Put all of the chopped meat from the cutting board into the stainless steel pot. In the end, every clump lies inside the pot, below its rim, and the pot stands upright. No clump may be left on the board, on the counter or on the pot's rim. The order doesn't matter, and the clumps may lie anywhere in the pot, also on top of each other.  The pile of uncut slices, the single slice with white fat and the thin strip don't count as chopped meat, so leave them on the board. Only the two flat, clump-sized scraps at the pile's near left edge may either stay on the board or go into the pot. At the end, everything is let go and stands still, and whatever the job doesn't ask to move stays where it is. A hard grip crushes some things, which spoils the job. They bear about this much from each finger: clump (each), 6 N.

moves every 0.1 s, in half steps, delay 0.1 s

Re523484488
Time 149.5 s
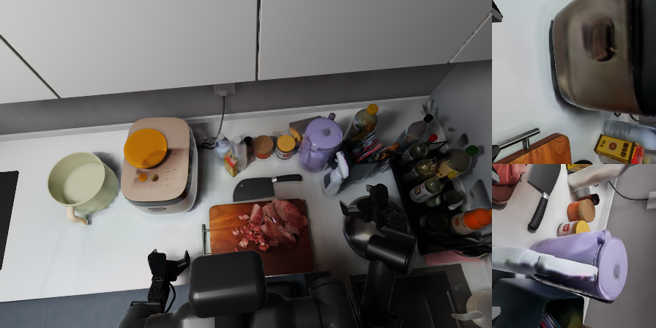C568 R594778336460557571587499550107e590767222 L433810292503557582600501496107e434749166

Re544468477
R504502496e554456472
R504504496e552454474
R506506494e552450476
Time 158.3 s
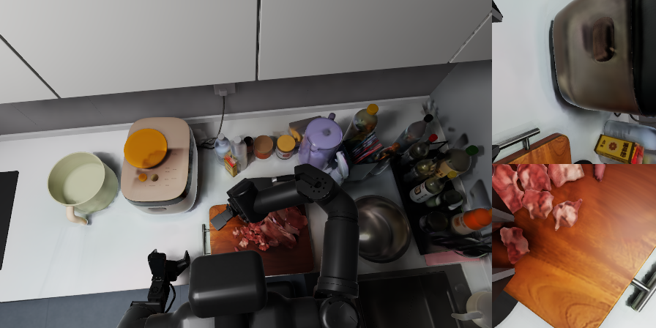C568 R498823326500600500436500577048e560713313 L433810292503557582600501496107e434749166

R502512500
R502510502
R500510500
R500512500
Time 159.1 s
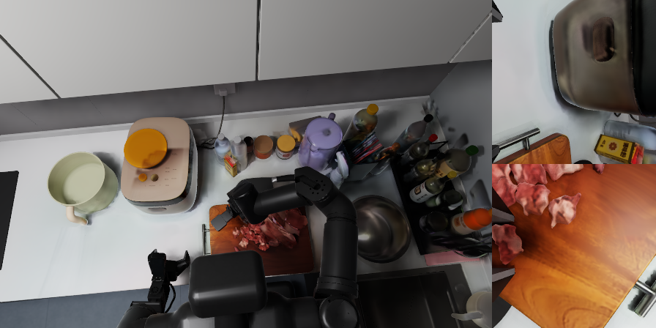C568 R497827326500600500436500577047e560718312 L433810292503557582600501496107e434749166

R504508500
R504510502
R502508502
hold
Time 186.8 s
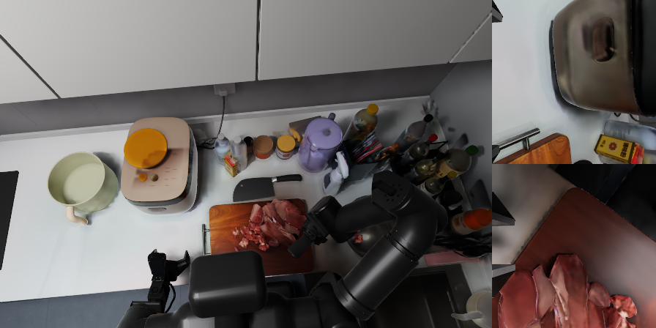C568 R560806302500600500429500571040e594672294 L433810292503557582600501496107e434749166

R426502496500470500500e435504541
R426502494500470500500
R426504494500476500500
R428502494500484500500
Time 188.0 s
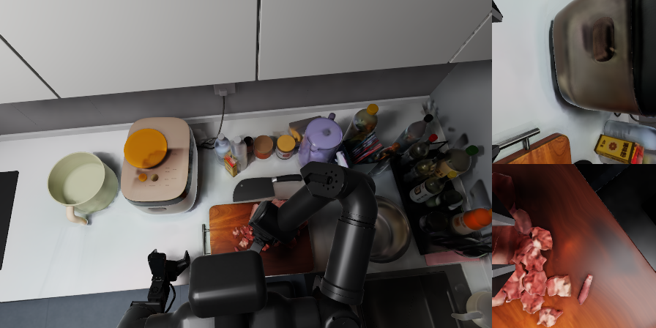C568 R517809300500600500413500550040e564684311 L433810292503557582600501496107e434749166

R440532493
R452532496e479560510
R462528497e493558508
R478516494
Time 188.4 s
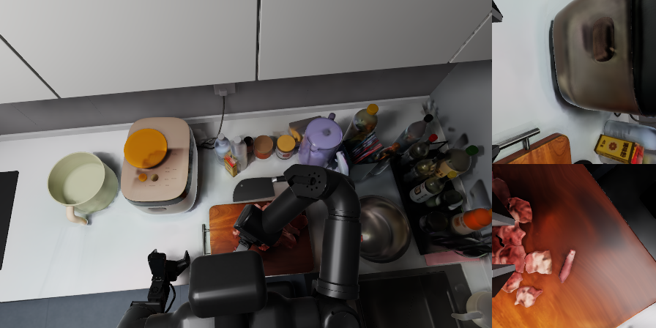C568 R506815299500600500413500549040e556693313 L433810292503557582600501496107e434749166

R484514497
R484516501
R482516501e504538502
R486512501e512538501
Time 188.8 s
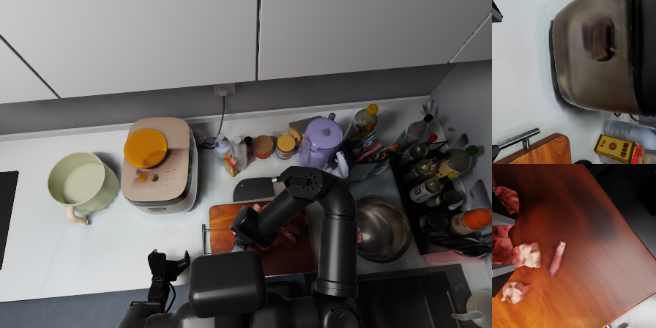C568 R503819299500600500413500549040e555699314 L433810292503557582600501496107e434749166

R490510497
R490508501
R492506503
R492506501e508526499
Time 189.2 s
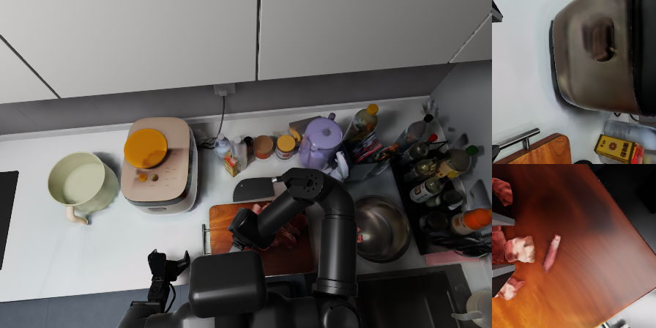C568 R501821298500600500413500550040e556704314 L433810292503557582600501496107e434749166

R492506501e512530499
R494508500
R496504502
hold
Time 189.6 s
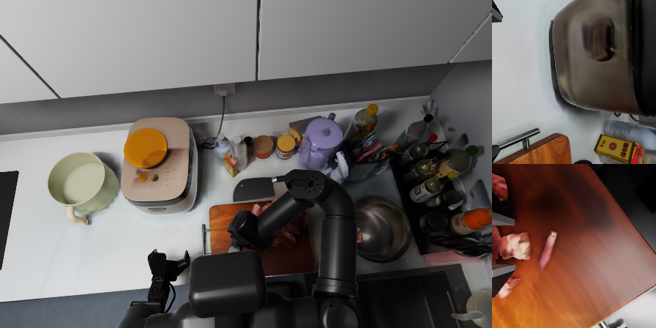C568 R500822298500600500413500549040e557707313 L433810292503557582600501496107e434749166

hold
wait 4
R500510500
R500522500
R500528498
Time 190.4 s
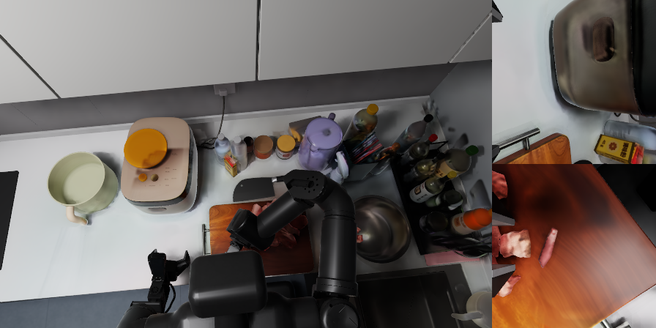C568 R499823299500600500413500550040e556708313 L433810292503557582600501496107e434749166

R500528496
R500524498e508532495
R502520498e514532495
R502512496498502500484
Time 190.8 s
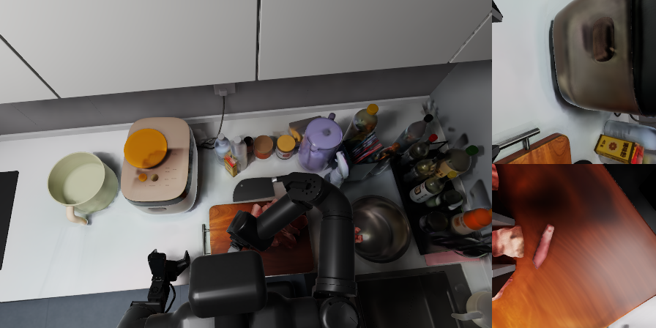C568 R499828299500600500413499549040e556713313 L433810292503557582600501496107e434749166

R500502498500500500484
R500500500500500500489
hold
hold
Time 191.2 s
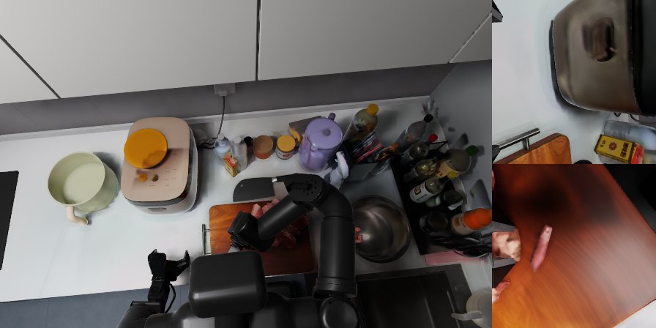C568 R499829299500600500413500550026e557714313 L433810292503557582600501496107e434749166

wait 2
R500492498
R500484500
R502458502
R504438502e528468502
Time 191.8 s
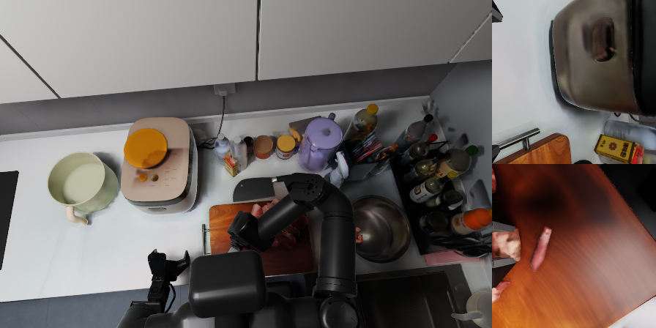C568 R500826298500600499413500549026e558713313 L433810292503557582600501496107e434749166

R518420505e546450500
R534414507
R525444510
R507480509
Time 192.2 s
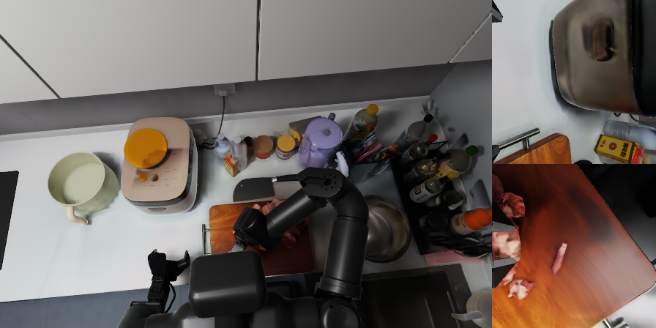C568 R504812299500600500413500550026e566704313 L433810292503557582600501496107e434749166

hold
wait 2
R528490504
R556480508500498500500
R569476516
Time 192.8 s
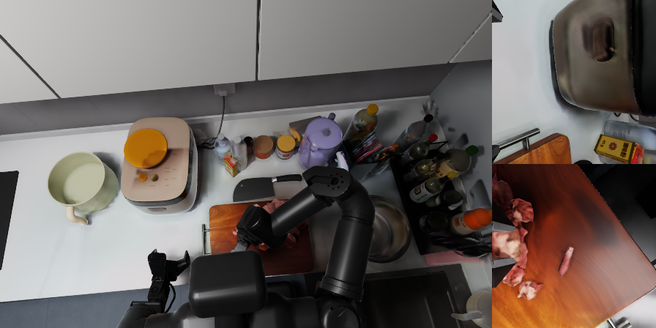C568 R508810299499600500413500549026e570700312 L433810292503557582600501496107e434749166

R571480518500496498500
R573486518500494498500
R575488516
R575492516502496500500
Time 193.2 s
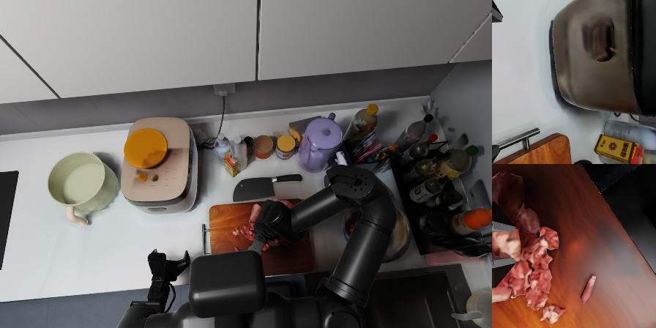C568 R521806302500600499411500546026e582692307 L433810292503557582600501496107e434749166

R575494516e545458469
R575496516500496498500e539460469
R575496518500494498500
R577498520502496498500
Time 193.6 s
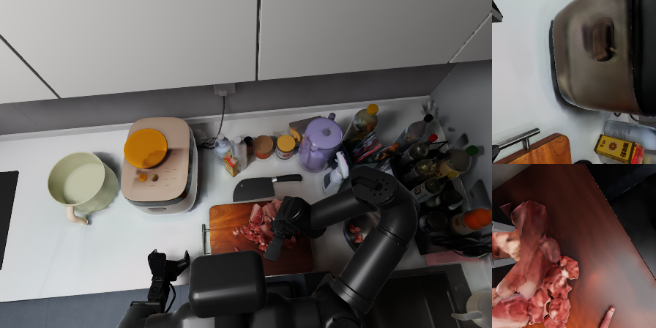C568 R536805304500600499409500541026e592685301 L433810292503557582600501496107e434749166

R575498520502496498500
R573498518500496500500
R575498520502496500500
R575500520e520474472
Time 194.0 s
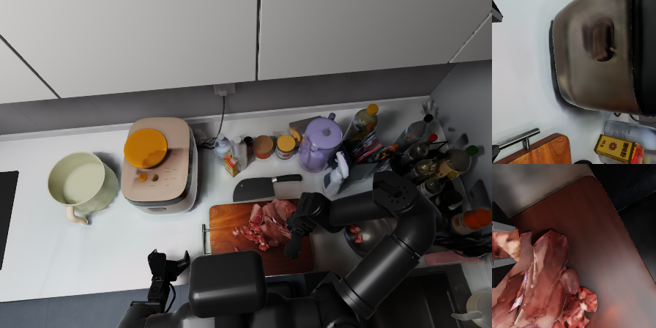C568 R550805307500600499407500537026e600680294 L433810292503557582600501496107e434749166

R573498518500498500500e514474475
R577498518500494498500
R575498520502496498500
R575498518502498498500
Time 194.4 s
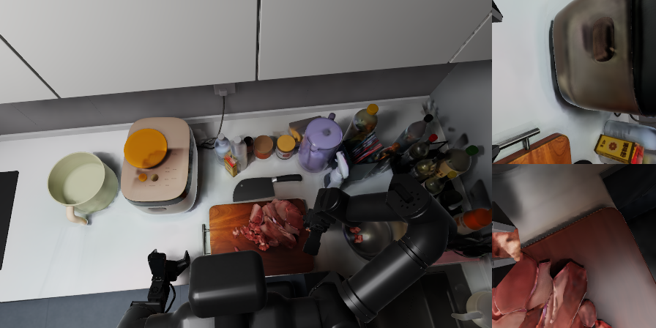C568 R565805310500600499406500533026e604676288 L433810292503557582600501496107e434749166

R575498518502498500500
R573498518502498500500
R575498518e499486492
R575498518e496488496
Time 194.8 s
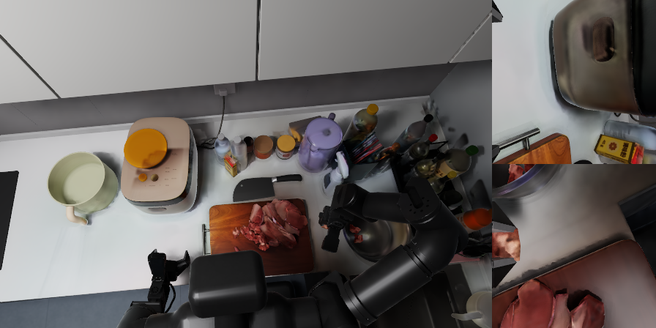C568 R579804313499600500405499531026e607674284 L433810292503557582600501496107e434749166

R577498516
R575498516
R575498516
R575500516
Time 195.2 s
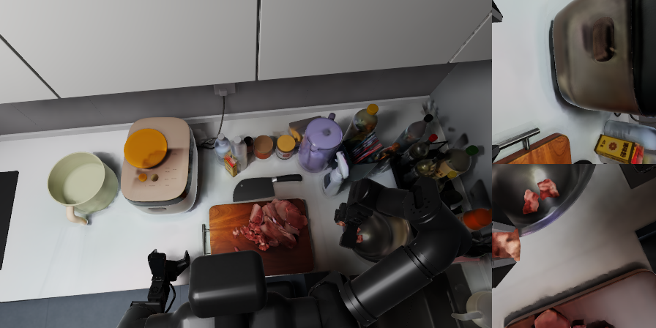C568 R594804316499600500405500530026e607673283 L433810292503557582600501496107e434749166

R573508516
R573518514e497518516
R569522510e494524520
R558540505
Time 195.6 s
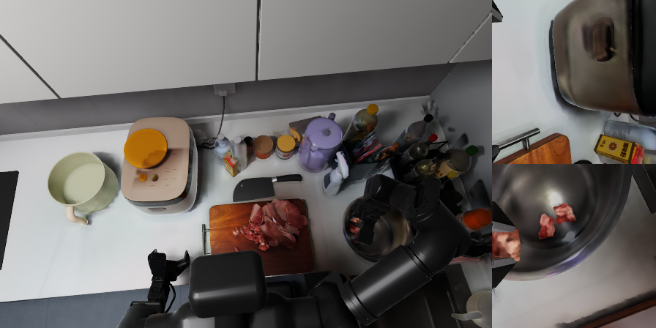C568 R608806319499600501405499531026e608676284 L433810292503557582600501496107e434749166

R546558506
R534564503
R524568500
R514574499
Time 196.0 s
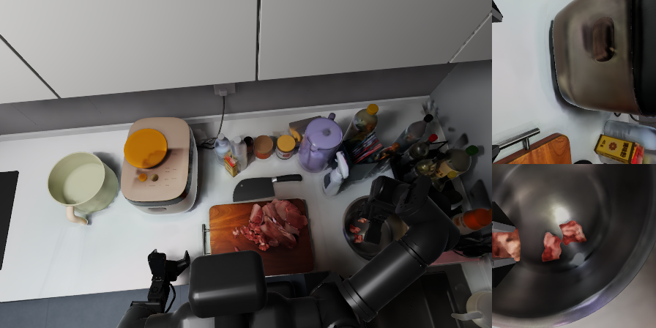C568 R616816321500600501405500531026e608685288 L433810292503557582600501496107e434749166

R510576497
R506556494
R500534496
R498514500500498500513
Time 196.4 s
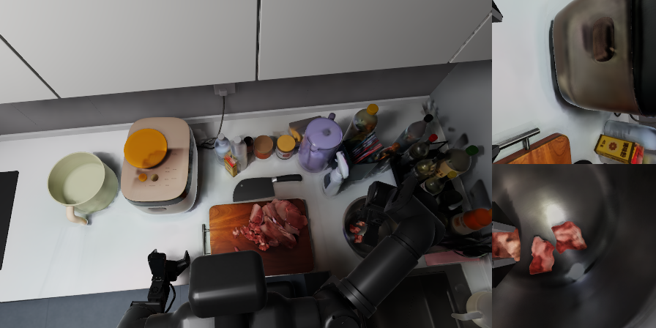C568 R618828321500600500405500531026e607695292 L433810292503557582600501496107e434749166

R498504502500498500513
R500500504500498500509e491500507
hold
hold
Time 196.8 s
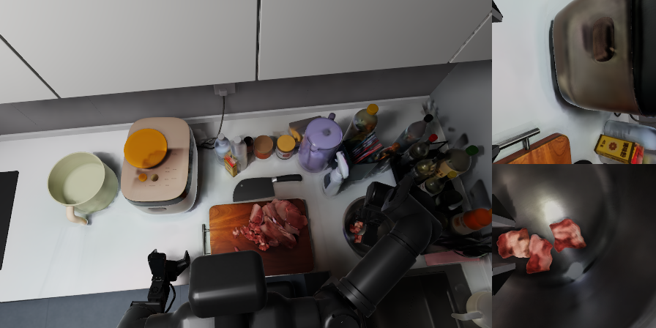C568 R618829321500600500405500531037e606696293 L433810292503557582600501496107e434749166

hold
hold
R500482500
R500462500
R496428502
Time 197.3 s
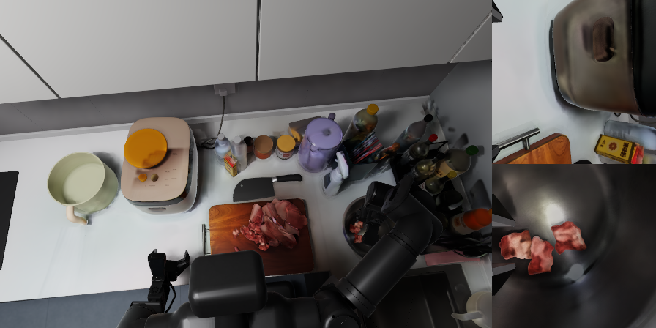C568 R618827321500600500405500530038e606694292 L433810292503557582600501496107e434749166

R496406502
R479398506
R467402505
R473440506e485444491
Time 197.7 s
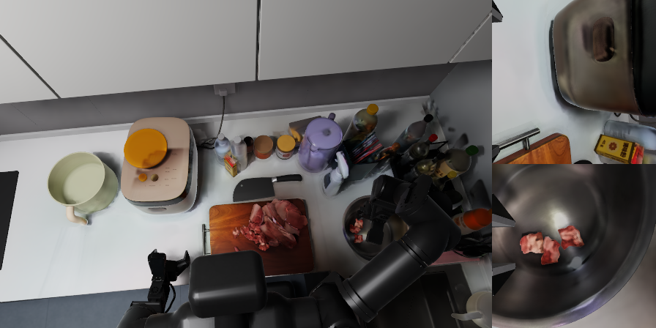C568 R616810320500600499405501530038e607681287 L433810292503557582600501496107e434749166

R492478505e488476503
R500496498
hold
hold
